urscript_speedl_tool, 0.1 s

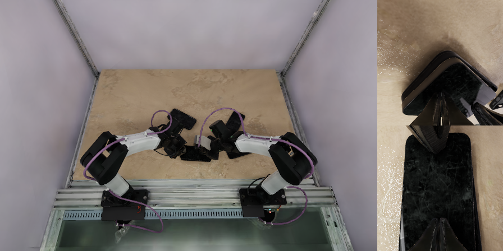R 70 935 379, -59 80 6, 13 2 99, 0. L -16 934 385, 46 88 7, 67 -40 62, 0. Camera 970, 1 87 49, 100 -1 0

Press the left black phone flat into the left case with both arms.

speedl(in_tool([-0.018, 0.001, 0.021, 0.00, 0.00, 0.00]), a=5) # right
rq_move(255) # right
speedl(in_tool([0.004, -0.008, 0.020, 0.00, 0.00, 0.00]), a=5) # left
rq_move(255) # left
